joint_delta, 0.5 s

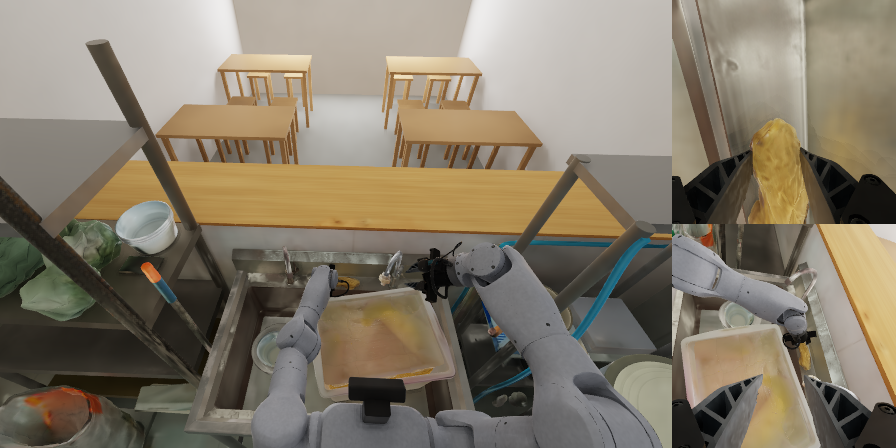R joints 99 -74 -91 -108 111 -5 59, 373 -112 754, 37 58 -73, 93 -18 32, 33. L joints 29 -87 -42 -21 -140 -4 45, 673 110 267, 49 -13 -86, 86 -7 50, 35. Camera -112 74 1457, 70 3 -71, 4 -100 0

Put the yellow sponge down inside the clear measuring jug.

R500500500500500500500501 L532571498321499432581465
